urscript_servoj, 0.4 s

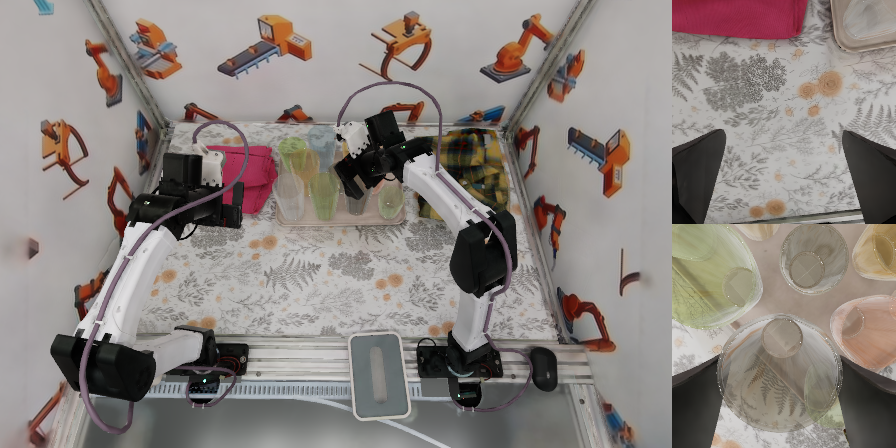R joints 27 111 100 -42 -15 -19, 421 -62 159, 41 49 -77, 77 -64 0, 83. L joints -9 69 68 -51 -2 1, 293 267 205, 62 -8 -78, -13 -99 0, 95. Camera -137 -6 946, 48 0 -88, 1 -100 0
servoj([0.4653, 1.9346, 1.7392, -0.7264, -0.2558, -0.3300]) # right
rq_move(34) # right
servoj([-0.1514, 1.1966, 1.1921, -0.8901, -0.0362, 0.0143]) # left
rq_move(1) # left

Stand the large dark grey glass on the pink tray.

servoj([0.4621, 1.9453, 1.6684, -0.6562, -0.2601, -0.3297]) # right
rq_move(145) # right
servoj([-0.1514, 1.2006, 1.1996, -0.8876, -0.0312, 0.0183]) # left
rq_move(0) # left
